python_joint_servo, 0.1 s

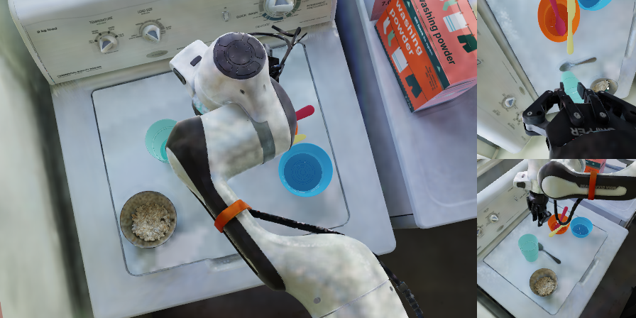R joints -1 32 17 -66 1 102 -62, 711 177 188, 2 19 -98, -96 26 3, 37. Camera 485 161 1155, 14 -3 -99, -22 -98 0
arm.servo_j([-0.022, 0.563, 0.304, -1.154, 0.020, 1.773, -1.075])
arm.gripper.move(0.037)

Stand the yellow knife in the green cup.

arm.servo_j([-0.014, 0.479, 0.284, -1.328, -0.085, 1.807, -1.089])
arm.gripper.move(0.038)
